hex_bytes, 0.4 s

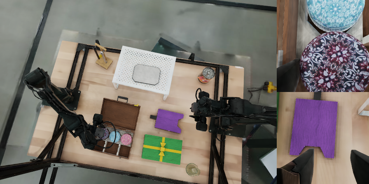R 268 929 156, -46 89 8, 17 0 99, 34. L -207 1088 62, 43 90 -9, -22 0 -98, 61. Camera 1147, 0 96 27, 100 0 0

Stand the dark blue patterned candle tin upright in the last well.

80080080080080080093C7D680285F800800800602
